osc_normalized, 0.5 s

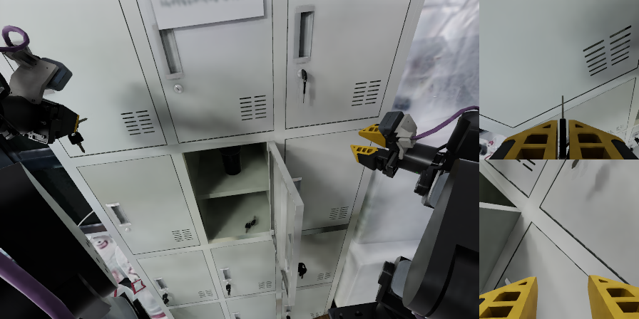R 263 -263 465, 80 60 0, 50 -67 54, 32. L 287 336 591, 88 -13 -46, -31 -89 -33, 3. Camera -140 22 727, 83 -2 -56, -9 -99 -10

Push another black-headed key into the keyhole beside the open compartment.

[0.073, -0.332, -0.088, 0.152, 0.229, -0.264, 0.32, 0.162, 0.337, 0.049, 0.101, -0.062, 0.288, 1.00]
